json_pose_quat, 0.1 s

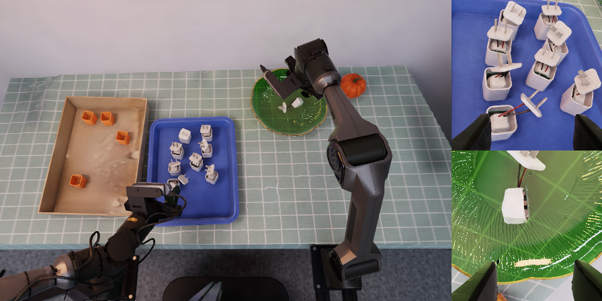R 490 -245 122, 25 -17 -95, 83 54 12, 43. L 193 143 130, 72 -33 -61, -20 -94 27, 51. Camera -3 -2 900, 36 -1 -93, -4 -100 0
{"right": {"position": [0.490, -0.245, 0.122], "rotation": [0.151, 0.478, 0.865, -0.014], "gripper": 0.043}, "left": {"position": [0.193, 0.143, 0.130], "rotation": [0.167, 0.896, -0.033, 0.410], "gripper": 0.051}}

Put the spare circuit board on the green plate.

{"right": {"position": [0.487, -0.246, 0.125], "rotation": [0.150, 0.474, 0.867, -0.017], "gripper": 0.044}, "left": {"rotation": [0.167, 0.896, -0.032, 0.410], "gripper": 0.052}}
